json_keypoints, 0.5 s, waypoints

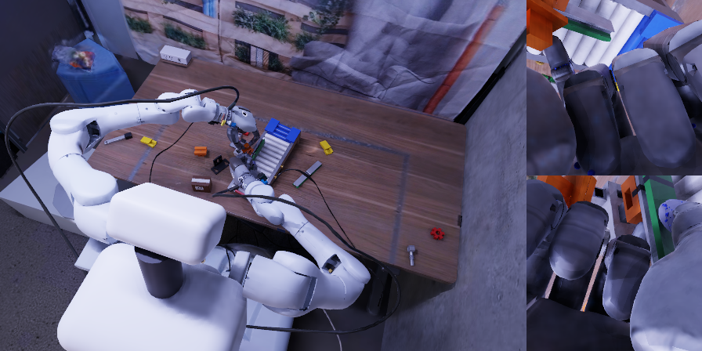R 509 62 89, 93 -10 -36, -13 -99 -7, 12, tips -45 -154 235, -44 -174 237, -19 -135 144, 4 -133 146, 21 -137 140. L 524 79 162, -1 13 -99, 84 -53 -8, 15, tips -77 154 214, -78 179 215, -35 142 113, -14 142 110, 7 145 107. Camera -170 -242 1221, 48 18 -86, 34 -94 0
{"right": {"points": [397.6, 73.7, 131.6, 511.1, 77.3, 89.7, 506.8, 45.9, 87.5], "thumb": [-44.9, -154.0, 235.2], "index": [-44.0, -174.4, 236.8], "middle": [-18.9, -135.5, 143.5], "ring": [4.3, -132.6, 146.3], "little": [21.1, -136.9, 139.7]}, "left": {"points": [524.7, 62.9, 280.7, 538.3, 69.3, 160.4, 508.7, 87.9, 163.1], "thumb": [-77.3, 153.5, 213.8], "index": [-77.6, 178.8, 215.2], "middle": [-35.1, 141.8, 113.5], "ring": [-13.9, 141.7, 109.6], "little": [7.1, 145.0, 107.1]}}

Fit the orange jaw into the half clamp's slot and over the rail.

{"right": {"points": [397.7, 73.6, 131.8, 510.4, 71.5, 89.4, 507.7, 51.7, 88.0], "thumb": [-45.0, -153.8, 235.3], "middle": [-18.9, -135.4, 143.7]}, "left": {"points": [523.3, 87.1, 280.1, 537.8, 72.8, 161.4, 519.1, 79.8, 159.9], "index": [-77.5, 178.7, 215.1], "middle": [-35.1, 141.7, 113.6]}}
